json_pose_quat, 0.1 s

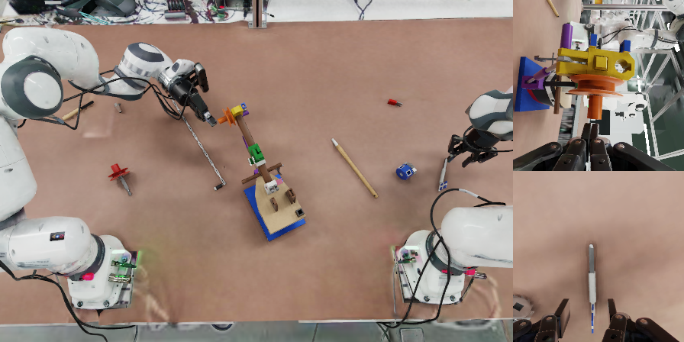R 285 -656 90, -25 9 -96, -38 -93 1, 42. L 387 158 204, -75 -66 -2, 1 -4 100, 1. Camera -85 18 1042, 34 0 -94, -1 -100 -1
{"right": {"position": [0.285, -0.656, 0.090], "rotation": [0.023, -0.973, 0.191, 0.131], "gripper": 0.042}, "left": {"position": [0.387, 0.158, 0.204], "rotation": [0.633, 0.656, -0.281, -0.299], "gripper": 0.001}}

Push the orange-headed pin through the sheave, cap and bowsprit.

{"right": {"position": [0.284, -0.656, 0.091], "rotation": [0.023, -0.973, 0.191, 0.129], "gripper": 0.041}, "left": {"position": [0.389, 0.151, 0.205], "rotation": [0.634, 0.655, -0.278, -0.301], "gripper": 0.000}}
